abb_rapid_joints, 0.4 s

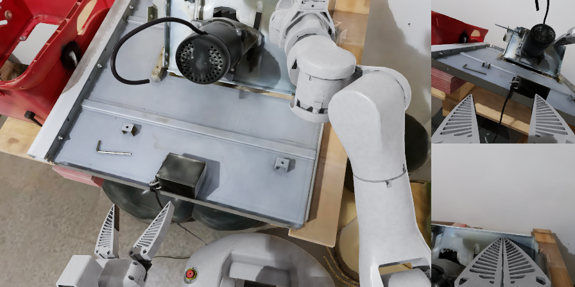R joints -23 6 -20 -90 44 -64 -46, 802 16 331, 90 14 -41, 12 -99 -7, 0. L joints 140 -17 -9 -168 -16 30 -11, 364 262 184, 94 0 -33, 10 -95 29, 119. Camera 230 29 827, 42 15 -90, 17 -98 -9
T_ROB_R: MoveAbsJ [-22.9,6.5,-20.0,-89.8,44.3,-64.0,-45.9], vmax, fine, tool0;
T_ROB_R: g_MoveTo 0.0;
T_ROB_L: MoveAbsJ [140.2,-16.7,-9.4,-168.0,-16.2,30.3,-10.9], vmax, fine, tool0;
T_ROB_L: g_MoveTo 118.8;

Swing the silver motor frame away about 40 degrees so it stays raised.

T_ROB_R: MoveAbsJ [-22.4,5.8,-20.7,-87.9,43.7,-62.7,-44.6], vmax, fine, tool0;
T_ROB_L: g_MoveTo 118.7;
